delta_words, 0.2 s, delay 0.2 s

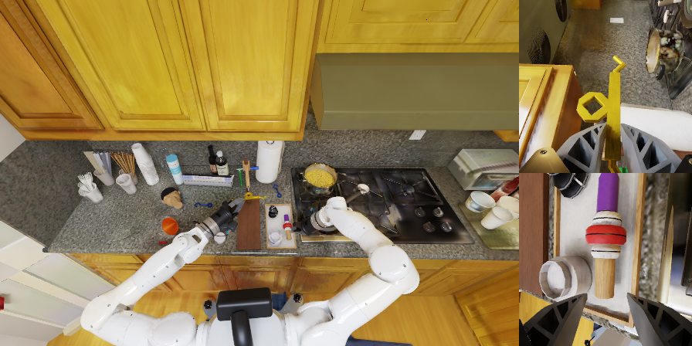R 170 1039 542, -50 86 12, 87 50 4, 36. L -85 805 578, 69 0 73, 0 100 -1, 12. Camera 1111, -1 74 68, 100 1 0

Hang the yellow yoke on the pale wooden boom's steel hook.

R right 0 tipaway 0 open 1 L left 3 down 5 away 16 tipaway 0 close 12
